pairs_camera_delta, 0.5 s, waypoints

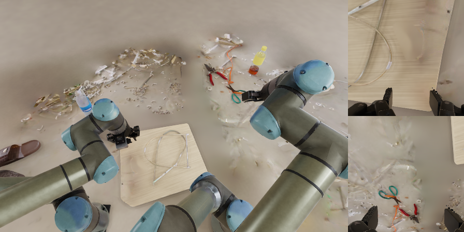R 315 -62 736, 2 8 100, -100 1 2, 88. L -211 110 907, 4 43 90, -96 27 -9, 54. Camera 1004, 2 -56 -83

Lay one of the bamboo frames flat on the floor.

L: position x=+62 y=+59 z=+51 rotation rx=-6.7 ry=-0.5 rz=-5.9 grip=-11
